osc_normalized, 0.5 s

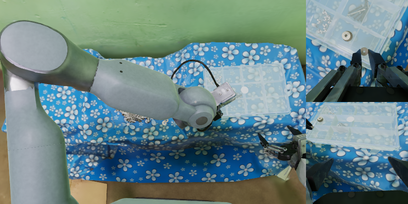R 294 -329 105, 78 22 -59, 26 -97 -3, 101. L 378 -147 95, 28 -32 -91, -86 -51 -8, 15. Camera 140 2 873, 31 9 -95, 2 -100 -9

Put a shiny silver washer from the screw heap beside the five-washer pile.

[0.000, 0.000, 0.000, 0.000, 0.000, 0.000, -1.00, 0.003, -0.012, -0.013, 0.000, 0.000, 0.000, 0.79]
